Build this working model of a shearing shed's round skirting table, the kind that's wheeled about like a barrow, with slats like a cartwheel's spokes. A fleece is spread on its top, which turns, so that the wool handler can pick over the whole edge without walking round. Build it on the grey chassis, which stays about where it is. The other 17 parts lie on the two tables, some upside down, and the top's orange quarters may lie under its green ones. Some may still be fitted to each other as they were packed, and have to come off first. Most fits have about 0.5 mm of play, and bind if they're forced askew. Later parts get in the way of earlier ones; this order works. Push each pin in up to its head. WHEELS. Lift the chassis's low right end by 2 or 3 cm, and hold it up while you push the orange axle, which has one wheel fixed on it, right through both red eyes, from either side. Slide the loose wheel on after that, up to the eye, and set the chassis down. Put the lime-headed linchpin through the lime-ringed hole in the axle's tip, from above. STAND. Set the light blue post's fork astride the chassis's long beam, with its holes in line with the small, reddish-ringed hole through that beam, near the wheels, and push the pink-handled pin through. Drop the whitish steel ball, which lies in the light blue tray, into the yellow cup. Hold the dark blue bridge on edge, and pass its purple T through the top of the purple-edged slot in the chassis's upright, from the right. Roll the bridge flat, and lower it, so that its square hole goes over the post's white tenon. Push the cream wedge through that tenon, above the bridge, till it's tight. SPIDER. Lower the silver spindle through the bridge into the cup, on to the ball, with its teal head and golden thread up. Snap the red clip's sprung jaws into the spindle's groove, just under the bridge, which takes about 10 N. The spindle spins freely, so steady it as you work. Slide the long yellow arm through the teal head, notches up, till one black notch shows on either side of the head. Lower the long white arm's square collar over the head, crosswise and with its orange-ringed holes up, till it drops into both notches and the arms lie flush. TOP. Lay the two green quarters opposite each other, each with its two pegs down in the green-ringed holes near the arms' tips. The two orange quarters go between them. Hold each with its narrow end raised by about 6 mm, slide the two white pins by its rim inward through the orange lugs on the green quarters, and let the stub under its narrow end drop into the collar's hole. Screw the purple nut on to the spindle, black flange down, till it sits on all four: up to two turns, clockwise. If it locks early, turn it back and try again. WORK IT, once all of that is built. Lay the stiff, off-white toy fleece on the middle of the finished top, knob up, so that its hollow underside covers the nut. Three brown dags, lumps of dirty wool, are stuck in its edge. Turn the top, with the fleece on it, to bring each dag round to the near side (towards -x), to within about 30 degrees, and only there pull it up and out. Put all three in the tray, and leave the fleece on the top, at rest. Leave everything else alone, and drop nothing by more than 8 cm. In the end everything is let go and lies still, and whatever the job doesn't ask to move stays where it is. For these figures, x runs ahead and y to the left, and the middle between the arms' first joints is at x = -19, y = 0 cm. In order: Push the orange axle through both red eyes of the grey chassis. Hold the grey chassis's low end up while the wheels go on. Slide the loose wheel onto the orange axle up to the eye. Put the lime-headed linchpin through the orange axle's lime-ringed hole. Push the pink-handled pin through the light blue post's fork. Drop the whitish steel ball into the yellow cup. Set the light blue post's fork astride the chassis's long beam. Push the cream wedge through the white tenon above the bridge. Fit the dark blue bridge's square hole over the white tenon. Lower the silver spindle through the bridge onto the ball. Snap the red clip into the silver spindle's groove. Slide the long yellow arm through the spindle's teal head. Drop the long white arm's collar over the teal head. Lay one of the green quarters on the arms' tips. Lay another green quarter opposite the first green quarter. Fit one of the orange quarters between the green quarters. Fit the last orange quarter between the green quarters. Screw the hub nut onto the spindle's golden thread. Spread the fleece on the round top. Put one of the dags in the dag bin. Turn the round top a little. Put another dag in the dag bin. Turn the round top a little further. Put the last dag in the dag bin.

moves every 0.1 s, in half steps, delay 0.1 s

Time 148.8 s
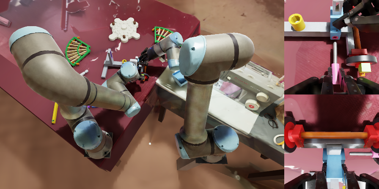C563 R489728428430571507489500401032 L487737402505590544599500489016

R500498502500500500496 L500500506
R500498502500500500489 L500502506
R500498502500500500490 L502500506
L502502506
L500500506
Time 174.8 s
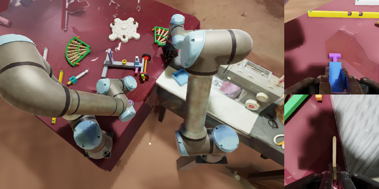C563 R542744445493600493569500428007 L428743358429571496493499600026

R500468502 L500472500
R500462502 L500466500
R500466502 L500470500
R500464502 L500472500
R500464504 L500470500
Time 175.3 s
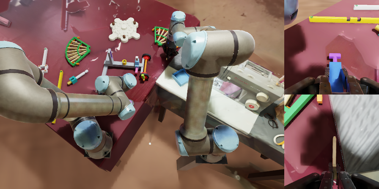C563 R542739445493599493569499428007 L428736358429571496493499600026

R500460504 L502466500
R500462502 L502466500
R500460502 L502468500
R500472502 L500478500
R500472502 L500478500
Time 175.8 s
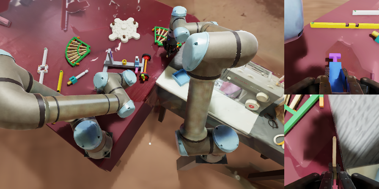C563 R542731445493599493569499428007 L428729358429571496493499600026

R500470502 L500476500
R500470502 L500476500
R500482502 L500488500
R500494502
R500496502
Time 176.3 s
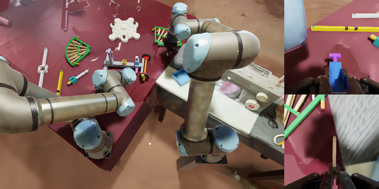C563 R542727445493599493569500428007 L428725358429571496493499600026

R500496502
R500496502
R500496502
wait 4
R502498500
R506498502500494500494
R514494505502488500494
R523492509502482500494
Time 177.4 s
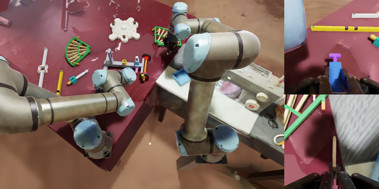C563 R543726445493600493570500429007 L428725358430571496493499600026

R531488510504478500494
R537486512504472502494
R545484513504466502494
R549484513504462500494
R553480515504460500494
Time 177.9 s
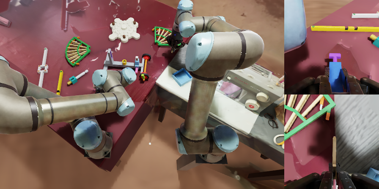C563 R550724448494600495584502445007 L428725358430571496493499600026

R557476515504456500494
R563476516504454500494
R565474514506452500494
R567476514506450500494
R567474512504450500494
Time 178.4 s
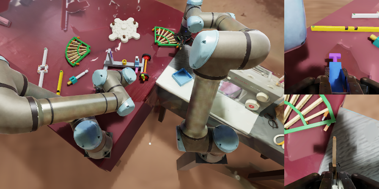C563 R563718451496600496597504478007 L428725358430571496493499600026

R567474510504448498494
R567472508504450498494
R567474508504450498494
R566476506502452500494
R562476504502454500494
